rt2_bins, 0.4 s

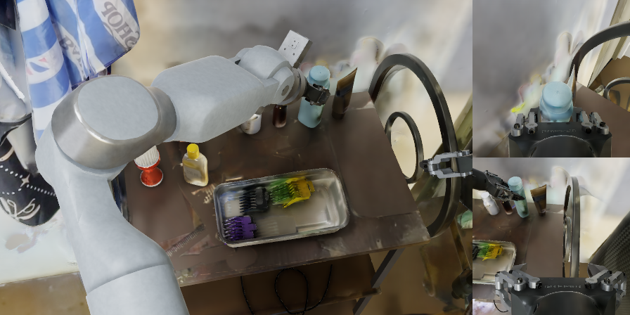R 429 -226 227, 57 8 -82, 13 -99 -1, 102. L 693 -65 121, 49 -50 -71, -72 -70 0, 52. Camera -10 184 957, 55 -6 -84, -11 -99 0

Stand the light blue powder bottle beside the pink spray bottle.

0 128 128 128 128 128 128 0 116 136 128 128 128 139 152
